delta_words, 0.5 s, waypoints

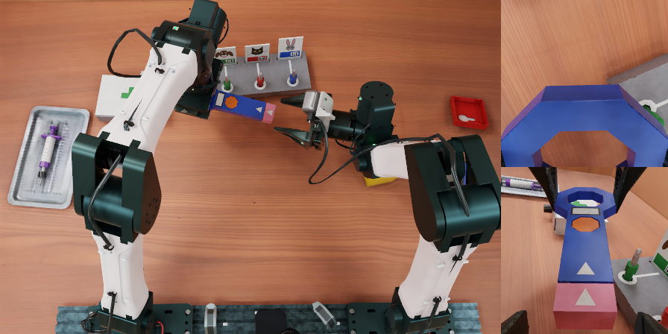R 60 792 373, -95 16 27, 25 -16 96, 60. L -107 788 417, -4 98 17, 25 -16 95, 72. Camera 897, -1 95 32, 100 1 0

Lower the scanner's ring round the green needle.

R left 47 down 10 away 16 tipaway 0 open 8 L right 0 close 12
